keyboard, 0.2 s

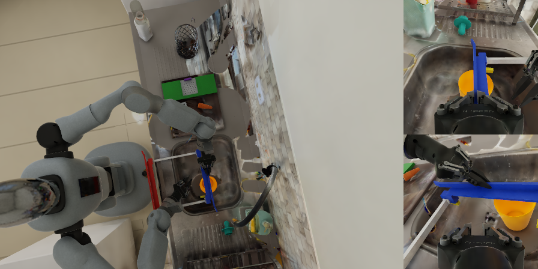R -46 1448 -93, 45 68 58, 49 35 -79, 22. L 49 1433 -75, 9 65 -76, -98 -10 -19, 7. Camera 1456, 1 100 9, 100 -1 0

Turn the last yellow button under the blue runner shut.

R> a8 r6 s27 k5 e3 j2 z8 L> x7
